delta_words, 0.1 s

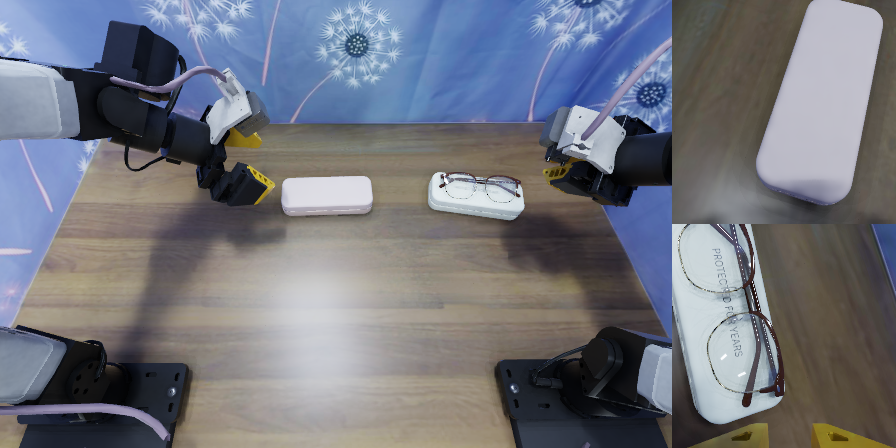R 311 357 292, -32 77 55, 33 -45 83, 14. L -115 388 322, 71 67 22, 33 -4 -94, 90. Camera 498, 0 87 48, 100 0 0

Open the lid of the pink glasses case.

R left 15 down 10 away 5 tipaway 1 ccw 6 close 1 L right 22 down 11 near 3 tipaway 2 cw 8 tipright 3 close 1
